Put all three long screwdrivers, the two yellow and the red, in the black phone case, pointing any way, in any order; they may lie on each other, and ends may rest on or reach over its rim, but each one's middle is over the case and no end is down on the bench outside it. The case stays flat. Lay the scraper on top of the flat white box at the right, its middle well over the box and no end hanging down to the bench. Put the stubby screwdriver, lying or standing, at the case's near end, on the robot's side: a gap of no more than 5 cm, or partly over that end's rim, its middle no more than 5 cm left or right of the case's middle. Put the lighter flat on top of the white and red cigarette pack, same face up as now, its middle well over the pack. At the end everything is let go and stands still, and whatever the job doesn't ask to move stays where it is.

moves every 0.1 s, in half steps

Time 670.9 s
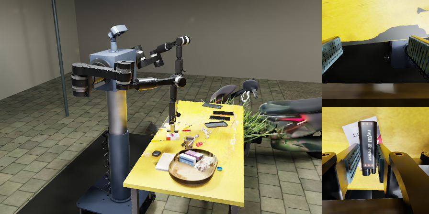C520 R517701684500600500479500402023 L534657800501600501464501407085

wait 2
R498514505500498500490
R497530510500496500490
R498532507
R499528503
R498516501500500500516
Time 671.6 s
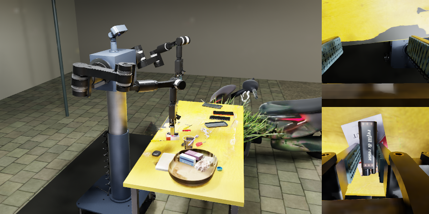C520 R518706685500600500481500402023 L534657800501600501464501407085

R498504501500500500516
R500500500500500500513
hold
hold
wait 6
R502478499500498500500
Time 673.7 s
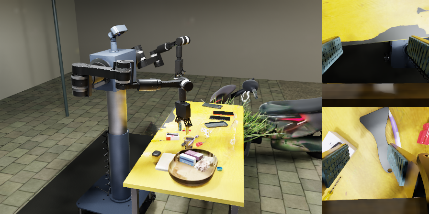C520 R536699673507599512573503431054 L534657800501600501464501407085

R538500475504450488507
R529500481502464493507
R519502487500476496500
R509500497501488497500
hold
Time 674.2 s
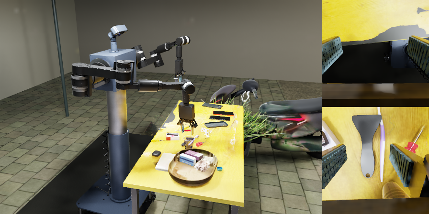C520 R542699669509598515588500452060 L534657800501600501464501407085

hold
hold
hold
R494524502504500499485
R491548505509500495485
R491560505509502497478
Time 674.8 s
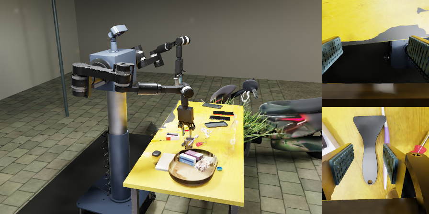C520 R541705671511598519588500452040 L534657800501600501464501407085

R496562506508502497494
R498546507
R500530504
R501514502500500500478
R499506503500500500478
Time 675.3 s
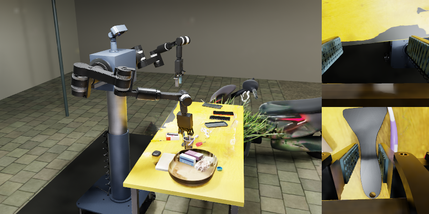C520 R541714672512597522587500451027 L534657800501600501464501407085

R500500500500500500485
R500500500500500500489
R500500500500500500489
R500500500500500500489
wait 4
R500478500
R500458500
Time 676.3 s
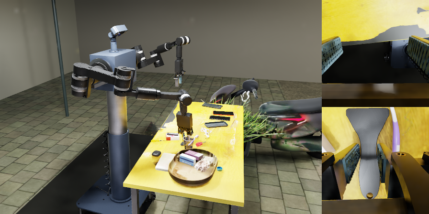C520 R540712672512597522587500452025 L534657800501600501464501407085

R499440498
R498430494
R476442475500496500490
R454458457500492500490
R436478436500492500490
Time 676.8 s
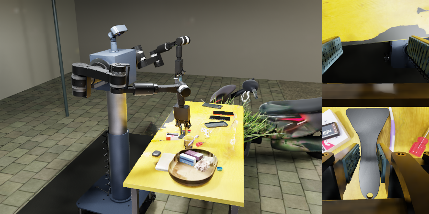C520 R533698666511597522589500455025 L534657800501600501464501407085

R426490427498492501490
R429496407498492501490
R433496395500490500490
R446498381500490500490
R452498377500490500490
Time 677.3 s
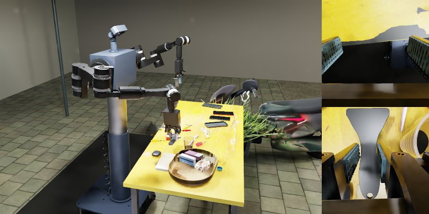C520 R516697641508597522594500465025 L534657800501600501464501407085

R460496374500490500490
R466496372500490500490
R469502386500494500490
R467510399500496500490
R474512429
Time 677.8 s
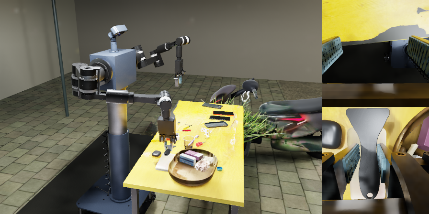C520 R508697611508597523596499472025 L534657800501600501464501407085

R479514454
R488508479
R496502495
hold
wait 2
R500514500
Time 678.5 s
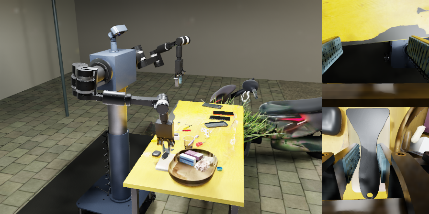C520 R506699607507597523596499472025 L534657800501600501464501407085

R498528501503498501490
R496534501
R496534501
R498528501
R498522501
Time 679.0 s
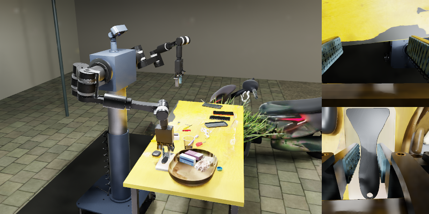C520 R505707608507597524596500473025 L534657800501600501464501407085

R500512500500500500514
R500504500500500500511
R500500500500500500509
hold
hold
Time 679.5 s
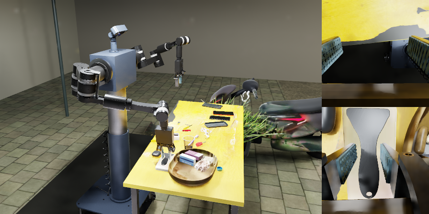C520 R505708608507597524596500473034 L534657800501600501464501407085

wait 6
R500476500 L501510480502490499496
R498454501 L503520461503482497500
R472432504494500500500 L506536430504472494491
R443418508490500502500 L509546409504460494494
R426418508486498503500 L507552397506458493491
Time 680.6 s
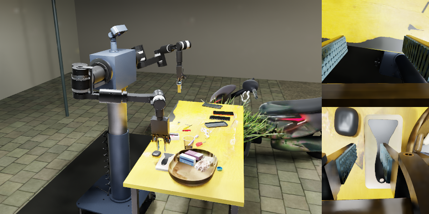C520 R497693610505598520596501473034 L536665784505600505492505400075

R420426508486500503500 L507554393505456492495
R436446506490500502500 L505554394505458490491
R456462503492500501500 L507554397505458490495
R479480501 L507552397503460490491
R496494500 L505552398503460490494
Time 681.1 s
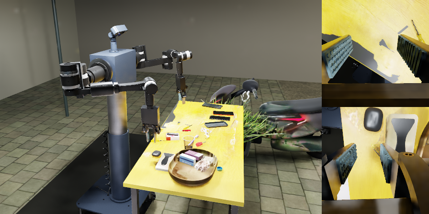C520 R485683612503599512597500474034 L539678757511599512536507407061

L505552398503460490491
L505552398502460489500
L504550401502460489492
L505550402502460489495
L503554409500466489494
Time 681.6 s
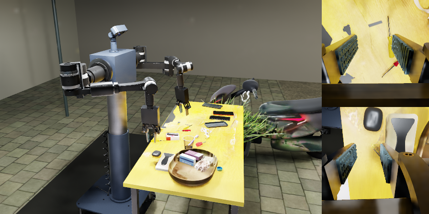C520 R485683611503599512596500474034 L541692732515597518569503428049

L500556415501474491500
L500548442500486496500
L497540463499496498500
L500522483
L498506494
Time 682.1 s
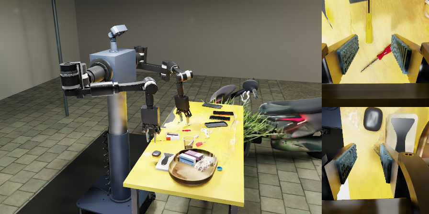C520 R485683611503599512596500474034 L541701721517597520576500435047

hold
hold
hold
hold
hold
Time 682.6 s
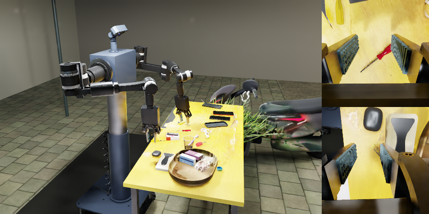C520 R485683611503599512596500474034 L542701721517597520576500435047

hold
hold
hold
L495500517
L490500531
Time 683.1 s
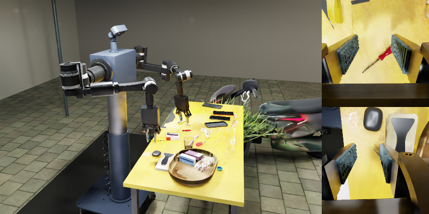C520 R485683611503599512596500474034 L541701722517597519576500435047

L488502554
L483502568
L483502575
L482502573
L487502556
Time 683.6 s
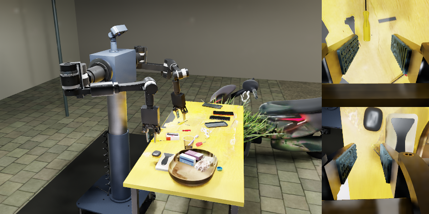C520 R485683611503599512596500474034 L536701739517597520576500435047

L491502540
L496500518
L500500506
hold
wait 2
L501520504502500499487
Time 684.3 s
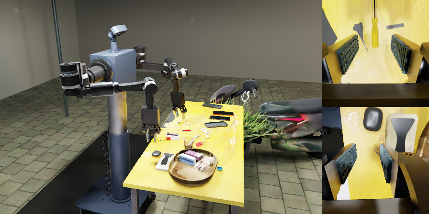C520 R485683611503599512596500474034 L535702743517596520576500435045

L505538507501500497487
L505546509500500500487
L505548509
L507536508
L504522505
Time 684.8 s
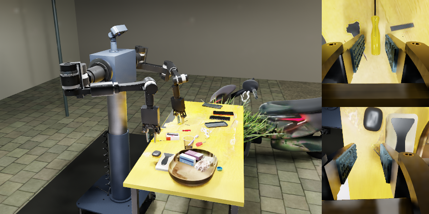C520 R485683611503599512596500474034 L537712745517596520576500435030

L501510504500498500470
L501504502500500500470
L500500500500500500481
L500500500499500498488
L500500500500500500488
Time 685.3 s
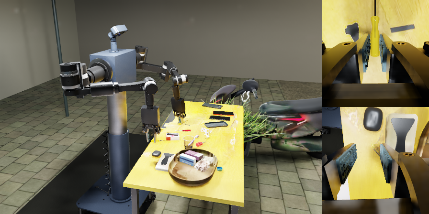C520 R485683611503599512596500474034 L537713745518596520576500435013

L500500500500500500488
hold
hold
hold
hold
L500482500
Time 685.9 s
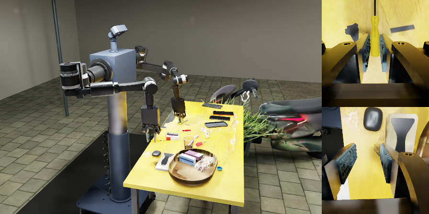C520 R485683611503599512596500474034 L537713745518596520576500435013

L500462500
L522448496500508500490
L540442492500516500490
L575462485500528500490
L606484480499540503490
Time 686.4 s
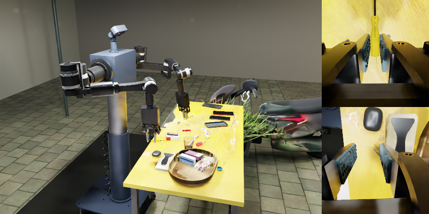C520 R485683611503599512596500474034 L548702743520597517563501423013

L618494478498544501490
L618494478497544499490
L616496479499542498490
L615496477501542497490
L601502478499532498490
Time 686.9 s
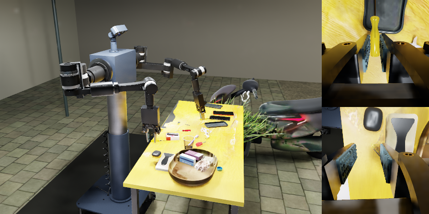C520 R485683611503599512596500474034 L579701737525596508527501404013

L589508480499520498490
L561512486500510500490
L538512488
L519508493
L505502496
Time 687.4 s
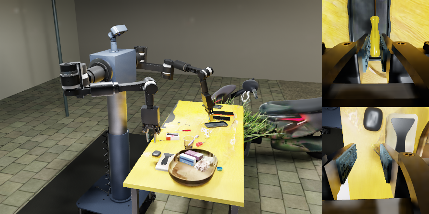C520 R485683611503599512596500474034 L592703735526596506520500402013

hold
hold
hold
L497514499
L497528497
L497534497
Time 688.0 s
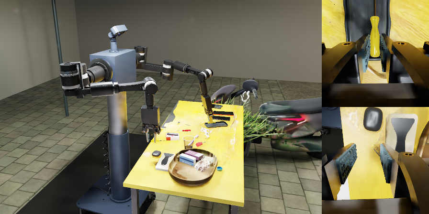C520 R485683611503599512596500474034 L591707734526596506520500402013

L497534499
L497528499
L498522501
L500512500500498500514
L500504500500498500509
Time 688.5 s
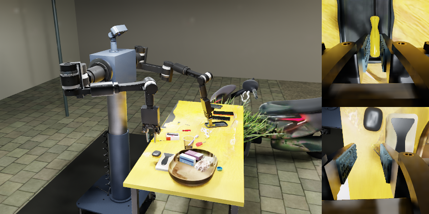C520 R485683611503599512596500474034 L590712734526596506521501402017

L500500500500500500507
hold
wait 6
L500476500
L499454498
L469454486500504496504
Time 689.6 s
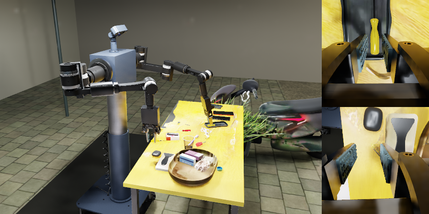C520 R485683611503599512596500474034 L589707733526596506520500402021

L436464472500508494500
L406478460499514492510
L389492454501514491509
L381494450502516489513
L378494447502518489509
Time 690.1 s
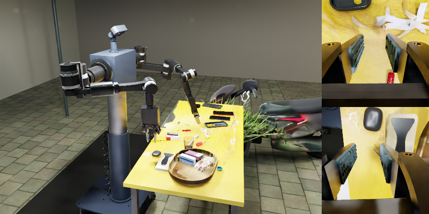C520 R485683611503599512596500474034 L563702722535594503509499400034

L386496450501518491512
L394496456501516491508
L422496467502510493508
L446498475502508495500
L475500490
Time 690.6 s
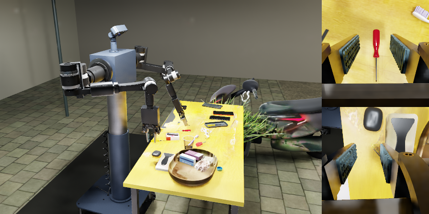C520 R485683611503599512596500474034 L542701713541591500499500400044

L492500496
hold
hold
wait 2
L509520501498500501490
L516538503498498501490
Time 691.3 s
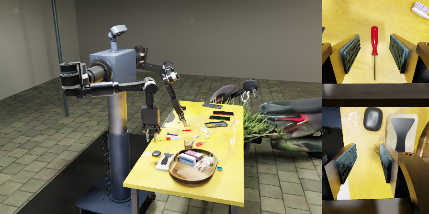C520 R485683611503599512596500474034 L543704712541591499499500400038

L520546503500498500487
L520548501
L513536500
L508524499
L504510499500500500470
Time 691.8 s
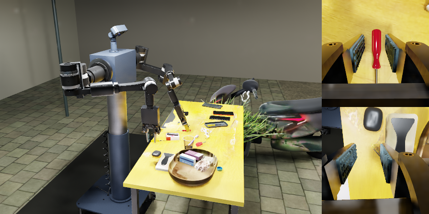C520 R485683611503599512596500474034 L547713713541591500499500400024

L502502499500500500470
L500500500500500500481
L500500500500500500488
L500500500500500500488
L500500500500500500488
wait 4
L500480500
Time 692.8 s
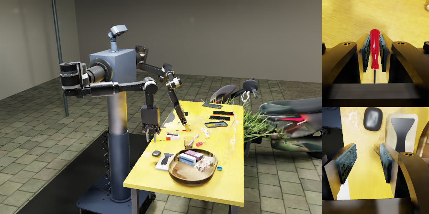C520 R485683611503599512596500474034 L547713713541591500499500400013

L500458500
L525446510497498499490
L548444521497496499490
L584466537496492500490
L609488547494488500490
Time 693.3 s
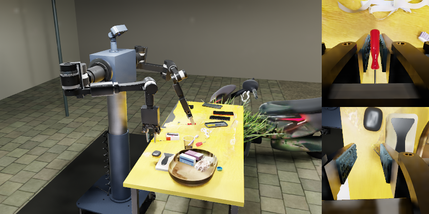C520 R485683611503599512596500474034 L559702718541591499503498400013

L621496556496486500490
L620496554496486500490
L619496552493486498490
L617496553493486498490
L618496554494486500490
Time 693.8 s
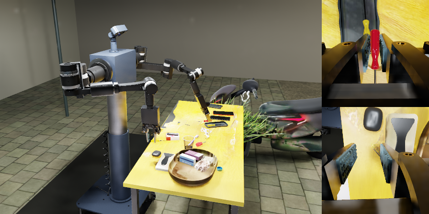C520 R485683611503599512596500474034 L590701732542591499514493401013

L617496553494488500490
L606504546496490500490
L594510540497492499490
L565514527
L542514516
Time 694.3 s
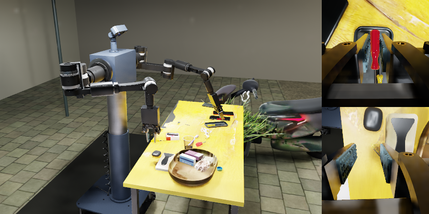C520 R485683611503599512596500474034 L614703743543591500521490403013

L519508506
L505502502
hold
hold
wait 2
L501514497
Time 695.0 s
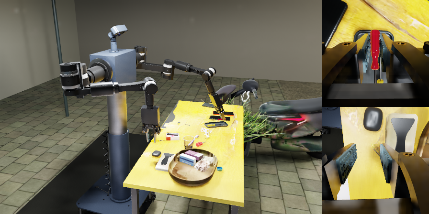C520 R485683611503599512596500474034 L616704743542591500521490403013

L500528496498502501490
L501534497
L502534499501502502490
L499528498
L497522499
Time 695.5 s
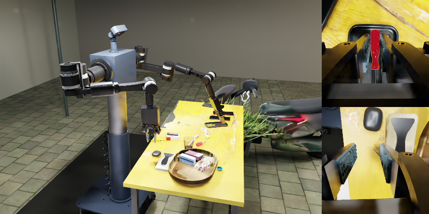C520 R485683611503599512596500474034 L616711742542591499519490402013

L500512500500500500514
L499504498500500500509
L500500500500500500508
hold
hold
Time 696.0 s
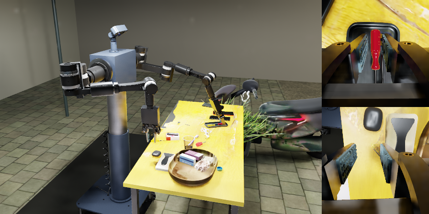C520 R485683611503599512596500474034 L616712742541591499519490402021

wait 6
L499480498
L499458498
L468454482498500501500
L437462468497502503500
L409480455498504507500
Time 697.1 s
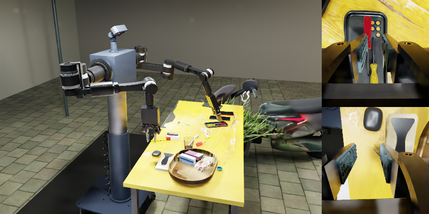C520 R485683611503599512596500474034 L606704737540592497519489402021

L393492446498502507500
L387496442498504507506
L387498442498504507506
L387498442498504507508
L387496442498504507505
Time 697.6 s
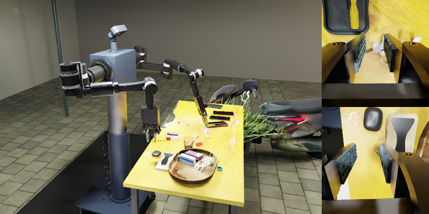C520 R485683611503599512596500474034 L577703722533594495518488402027

L386496440496504508506
L385498438496504508500
L384498440498504507505
L384498438498504507500
L384498438498504507505
